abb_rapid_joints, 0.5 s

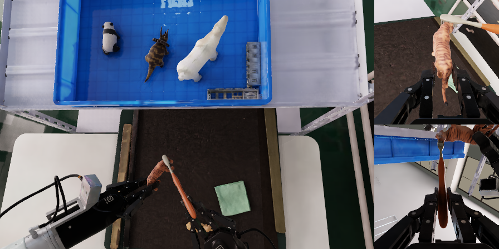R joints 19 -69 -47 71 15 -46 79, 397 59 337, 75 65 11, -63 75 -18, 13. L joints -64 23 80 -73 5 39 -2, 434 166 257, 53 -70 -48, -52 -72 47, 23. Camera 446 8 895, 23 11 -97, 7 -99 -10
T_ROB_R: MoveAbsJ [18.7,-68.6,-47.0,71.3,15.1,-45.7,79.2], vmax, fine, tool0;
T_ROB_R: g_MoveTo 12.8;
T_ROB_L: MoveAbsJ [-63.9,23.1,79.8,-73.0,4.9,38.5,-2.2], vmax, fine, tool0;
T_ROB_L: g_MoveTo 23.3;

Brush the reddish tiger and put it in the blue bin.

T_ROB_R: MoveAbsJ [18.0,-68.3,-46.9,72.3,15.1,-45.6,78.9], vmax, fine, tool0;
T_ROB_R: g_MoveTo 0.0;
T_ROB_L: g_MoveTo 0.0;
